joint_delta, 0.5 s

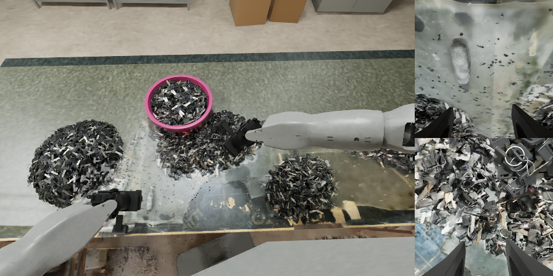R joints -44 -54 85 99 -88 -39 -24, 477 -177 120, 22 24 -95, 48 -87 -11, 39. L joints 41 61 -89 -104 -87 -33 31, 417 241 101, 21 -13 -97, 36 93 -5, 57. Torso joints -54. Base. Head -20 63. Camera 179 33 897, 43 -16 -89, -35 -94 0

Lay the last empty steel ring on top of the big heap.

R505466558546500478486501 L500500500500500500500501 B500500500
